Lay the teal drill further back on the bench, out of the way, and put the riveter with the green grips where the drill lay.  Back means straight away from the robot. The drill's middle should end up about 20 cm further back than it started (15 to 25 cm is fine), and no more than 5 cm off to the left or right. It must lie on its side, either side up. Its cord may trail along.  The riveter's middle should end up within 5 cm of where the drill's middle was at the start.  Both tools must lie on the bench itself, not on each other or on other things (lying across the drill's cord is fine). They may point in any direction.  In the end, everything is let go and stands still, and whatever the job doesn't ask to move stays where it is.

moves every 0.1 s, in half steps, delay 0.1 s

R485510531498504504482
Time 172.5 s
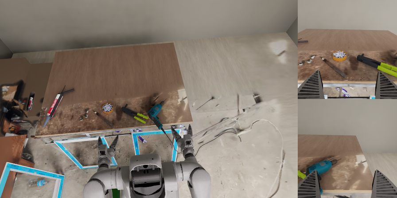C558 R551802382492533594600498510119e546757219 L423809367492539592600500508120e452754208

R468518561495506508481
R453516592497508510491
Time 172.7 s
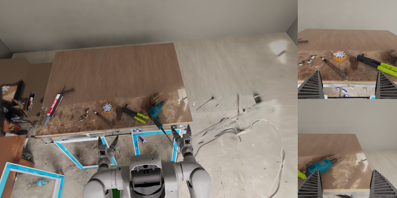C558 R548805387493536593600501507098e545764224 L423809367492539592600500508120e452754208

R447516607497510510500
R440522617495512512500
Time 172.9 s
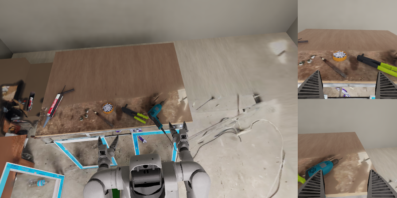C558 R542808397495538592600505504099e542776234 L423809367492539592600500508120e452754208

R438520623495514514500
R435522610492520519500
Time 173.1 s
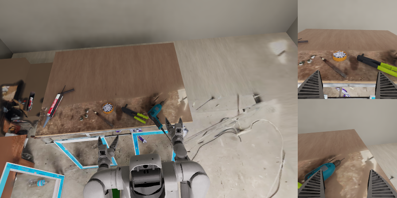C558 R536812408498541591600509498099e535786246 L423809367492539592600500508120e452754208

R432526598487524527500
R428532579483530532500e388502616
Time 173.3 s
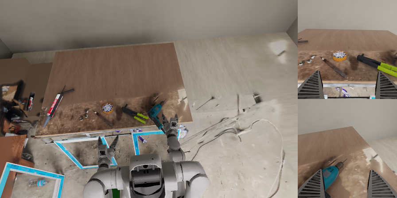C558 R530816417502545589598517489099e525790259 L423809367492539592600500508120e452754208

R423534569481532534500e391480604
R420536559481532534500
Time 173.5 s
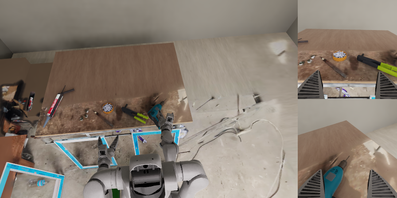C558 R523821423508552585593526476099e515789269 L423809367492539592600500508120e452754208

R418534554480532536500
R433526550483528530500e489510591
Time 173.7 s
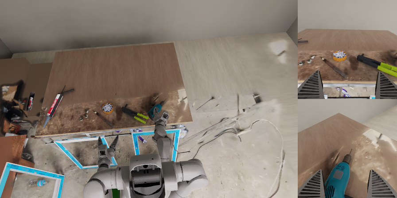C558 R515826427509560579586536463099e510788279 L423809367492539592600500508120e452754208

R445522549485526527500
R473508532495516514500
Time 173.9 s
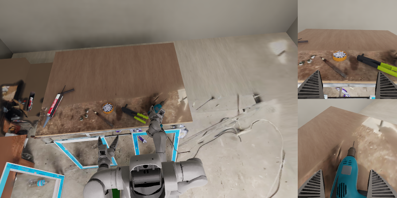C558 R509829431510566574578541453099e509789286 L423809367492539592600500508120e452754208

R492496517
R498496504
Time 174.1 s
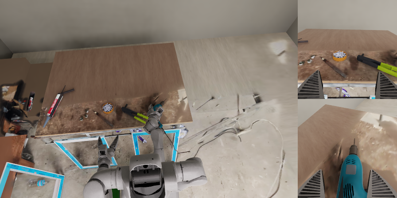C558 R508829433511566574576542451099e509789289 L423809367492539592600500508120e452754208

hold
hold
